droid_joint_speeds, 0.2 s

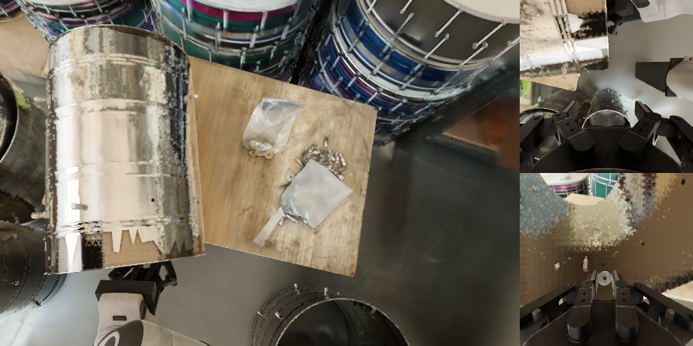R joints 21 24 40 -136 -99 121 96, 367 90 89, 78 -8 -62, -5 -100 6, 21. L joints -1 -42 0 -154 0 113 44, 329 302 308, 1 0 -100, -100 0 -1, 85. Camera 341 -47 834, 25 -13 -96, -3 -99 12

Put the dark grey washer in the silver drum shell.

[0.06, 0.17, -0.10, 0.18, -0.20, -0.03, 0.07, 1.00, 0.00, 0.00, 0.00, 0.00, 0.00, 0.00, 0.00, 0.00]
